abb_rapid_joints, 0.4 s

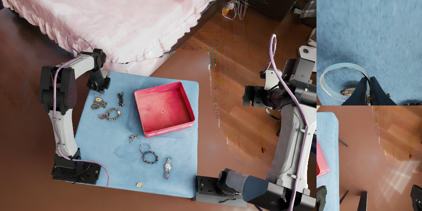R joints -14 74 90 -78 -5 -11, 278 -360 312, 47 -2 -88, -2 -100 1, 90. L joints -2 124 90 -58 0 -1, 395 299 34, -4 0 -100, -2 -100 0, 3. Camera -104 -30 908, 46 3 -89, 11 -99 2
T_ROB_R: MoveAbsJ [-13.5,74.5,90.1,-77.9,-5.3,-11.1], vmax, fine, tool0;
T_ROB_R: g_MoveTo 89.6;
T_ROB_L: MoveAbsJ [-1.7,124.2,90.0,-57.9,-0.2,-0.6], vmax, fine, tool0;
T_ROB_L: g_MoveTo 2.9;

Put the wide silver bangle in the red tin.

T_ROB_L: MoveAbsJ [-18.9,115.4,97.8,-73.0,0.1,-14.9], vmax, fine, tool0;
T_ROB_L: g_MoveTo 0.0;
